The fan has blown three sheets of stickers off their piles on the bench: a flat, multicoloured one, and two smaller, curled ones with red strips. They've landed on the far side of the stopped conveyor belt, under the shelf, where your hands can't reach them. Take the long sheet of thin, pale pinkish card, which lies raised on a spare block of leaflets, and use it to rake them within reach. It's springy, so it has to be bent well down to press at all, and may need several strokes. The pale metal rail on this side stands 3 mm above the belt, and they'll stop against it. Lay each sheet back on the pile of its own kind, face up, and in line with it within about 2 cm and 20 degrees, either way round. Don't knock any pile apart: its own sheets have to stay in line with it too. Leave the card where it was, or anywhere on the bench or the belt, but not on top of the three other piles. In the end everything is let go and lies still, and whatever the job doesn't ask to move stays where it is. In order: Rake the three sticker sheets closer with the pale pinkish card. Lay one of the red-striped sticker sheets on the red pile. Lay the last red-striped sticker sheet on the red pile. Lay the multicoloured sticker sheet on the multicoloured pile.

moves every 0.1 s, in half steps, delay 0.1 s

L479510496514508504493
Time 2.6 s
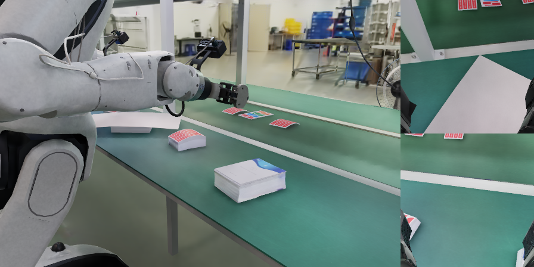C518 R520550473561526575577501436121e435522364 L446544567585529544546502411120e328519489

L458518491525518509493
L446534489527520512488
L445532492527520512491
L444534490528520514488
L445532492530520513492
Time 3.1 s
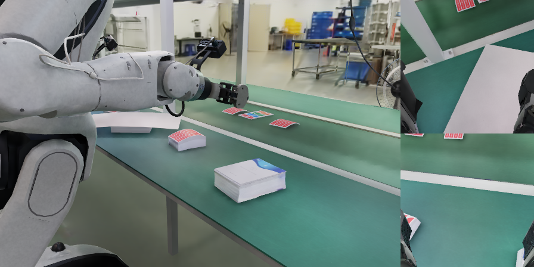C518 R520550473561526575577501436121e435522364 L436547565589525537531525408106e320510492

L446532489527520512488
L446532489527520512491
L447530491529520511487
L445530492529518511491
L445530492529518511488
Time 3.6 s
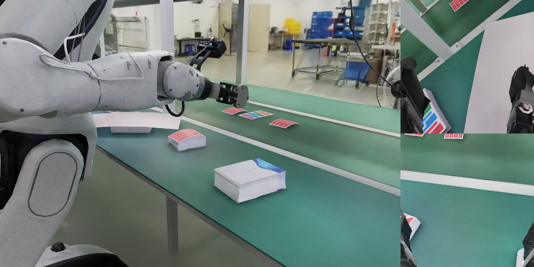C518 R520550473561526575577501436121e435522364 L424553562593524527511552415088e313501496

L445530492529520511492
L446530493529520511488
L448528492529518511491
L447528491527518512488
L447528491527520512491
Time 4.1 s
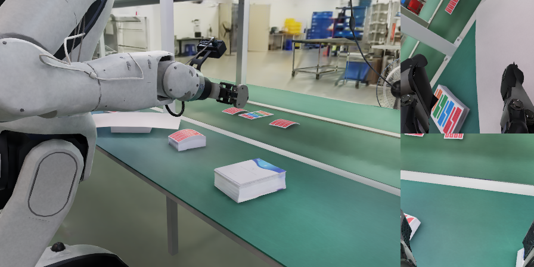C518 R520550473561526575577501436121e435522364 L412559559595526517492574433070e310495500

L445528492529520511488
L446528493529520511492
L446528493529520511488
L448526492529520511491
L447526491529518511487
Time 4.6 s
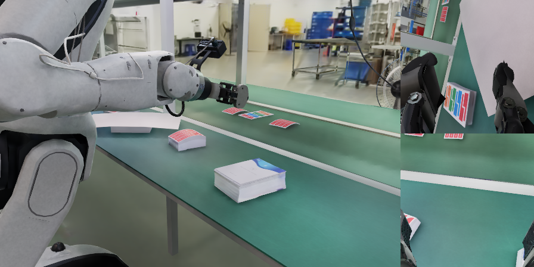C518 R520550473561526575577501436121e435522364 L399565555595532507474587459052e308492503

L448526492529520511491
L453530494528518510490
L459534496527516508493
L477540497524514505494
L493542499520510503500
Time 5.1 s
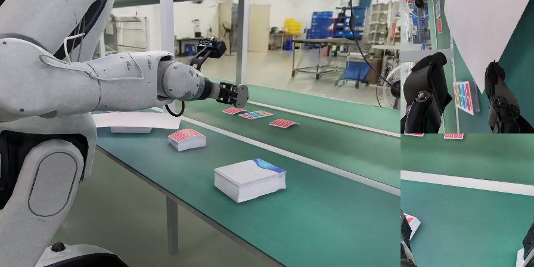C518 R520550473561526575577501436121e435522364 L388572552592539501462592488037e308492505

L499532503514506501500
L501528502512502500500
L505524502509502500500
L507520501506502499500
L506516503506502499500
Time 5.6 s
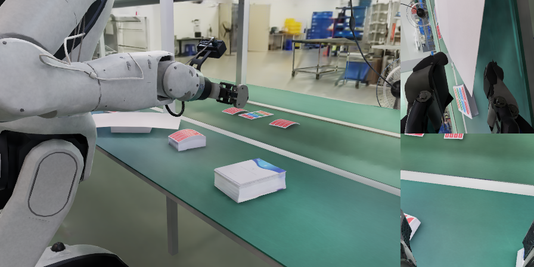C518 R520550473561526575577501436121e435522364 L388580552592540500460592501035e311498506

L504516503
L503514501504500500500
L504514500506502499500e513522486
L504514500e513524486
L503506505
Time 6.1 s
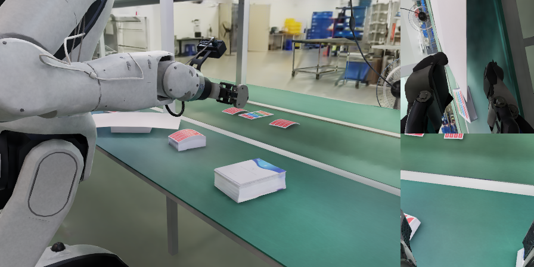C518 R520550473561526575577501436121e435522364 L389584551592539500461592505035e313502505

L500500504
hold
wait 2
L522502502
L542504502
L556502501
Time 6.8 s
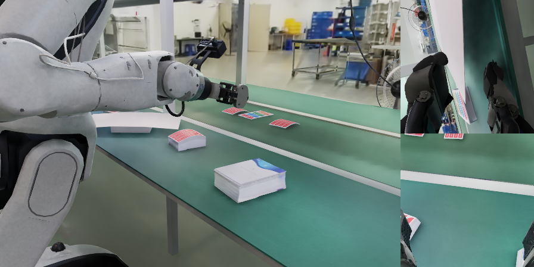C518 R520550473561526575577501436121e435522364 L391585552592539501461592506035e314505504

L555500499
L555498499
L555498497
L536488498502502499482
L513476499500502500482
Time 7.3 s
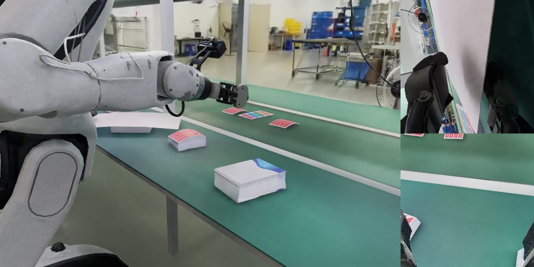C518 R520550473561526575577501436121e435522364 L404585552592539501461592506032e316508504

L500474500501500502472e483472510
L497474499501500502481e481470511
L499462494500502500493
L498450497
L500440500
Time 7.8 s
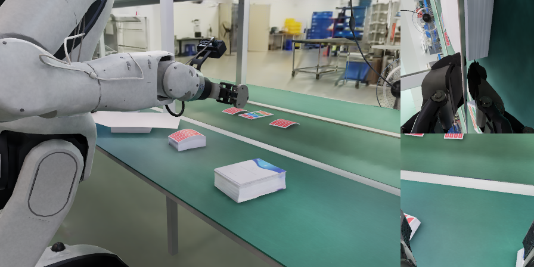C518 R520550473561526575577501436121e435522364 L405576552592539501461592507002e313502505

L502434499
L508420498500500491500
L512408498500500484499
L512402498501500481499
L514400497500500479499e487462493
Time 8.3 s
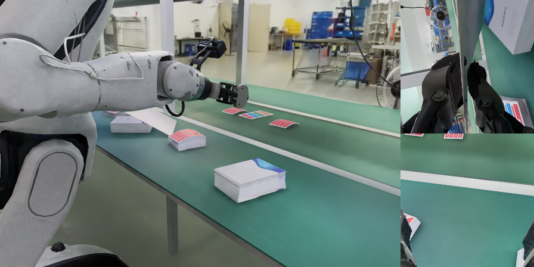C518 R520550473561526575577501436121e435522364 L407556552595531501469595506002e308493502

L508442498500500488499e491476500
L503484496
hold
hold
hold
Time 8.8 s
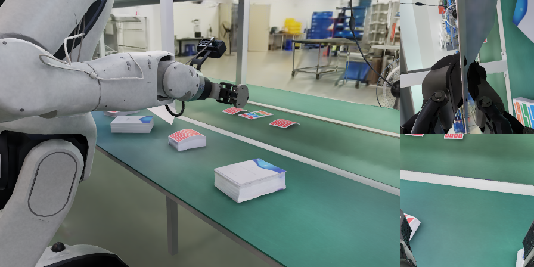C518 R520550473561526575577501436121e435522364 L408546552597525501475597506002e307489501

hold
hold
hold
hold
hold
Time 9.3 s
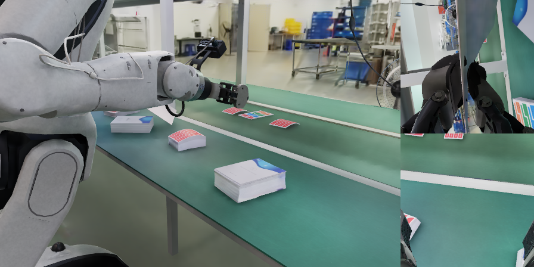C518 R520550473561526575577501436121e435522364 L408546552597525501475597506001e307489501

hold
hold
hold
hold
hold
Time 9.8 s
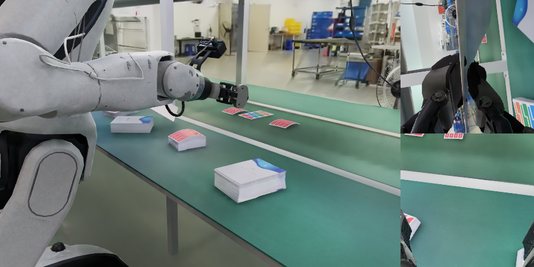C518 R520550473561526575577501436121e435522364 L408546552597525501475597506001e307489501

hold
L525494504504500503499
L551486510506500503499
L567476513508502502499
L567478513509502504499
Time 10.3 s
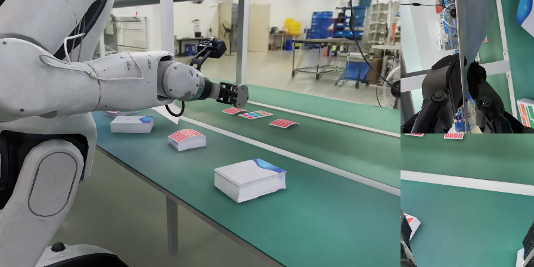C518 R520550473561526575577501436121e435522364 L414545553596528502472596509001e308490503

L568476510509502504499
L568476510508502502499
L568476510510502501499
L569478512509502504499
L568478510509502504499
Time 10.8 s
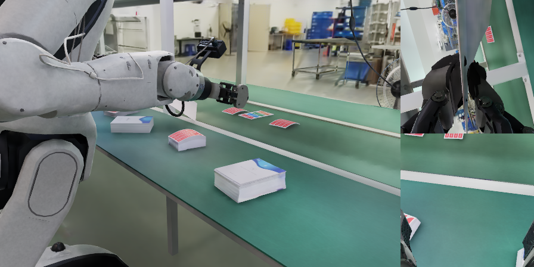C518 R520550473561526575577501436121e435522364 L431541557594533504467593516001e310496512

L568476510511502503499
L568478510508502502499
L569478512508502502499
L569480512511502503499
L570480511511502503499e536520569
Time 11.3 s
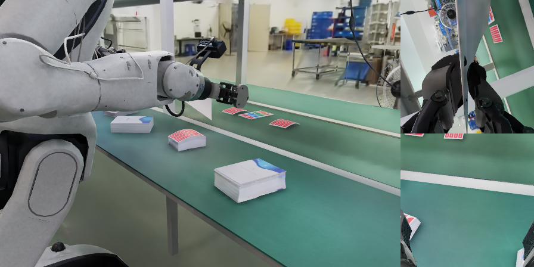C518 R520550473561526575577501436121e435522364 L447537560593537507462590523001e316504524

L570480511509502504499e542518571
L568482510509502504499
L569482512508500502499
L570484514509500504499
L570484514511502503499e562520557
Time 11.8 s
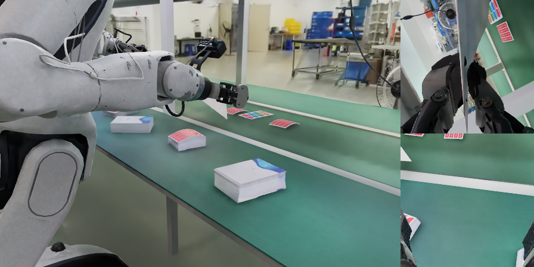C518 R520550473561526575577501436121e435522364 L464534563590541510458586530001e327510539

L570484514511502503499e562516555
L570488514509502504499
L572486515509502504499
L571486513509500504499
L571486513508500502499e571506541
